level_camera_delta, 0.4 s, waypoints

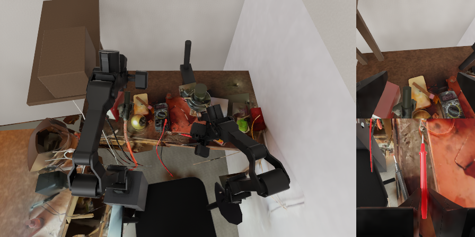R 104 905 386, -44 87 22, 21 -14 97, 5. L -181 650 532, 7 63 77, 100 0 -9, 86. Camera 949, 2 88 47, 100 -2 0

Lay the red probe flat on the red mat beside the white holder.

R488474527508565497495 L500500500500500500501
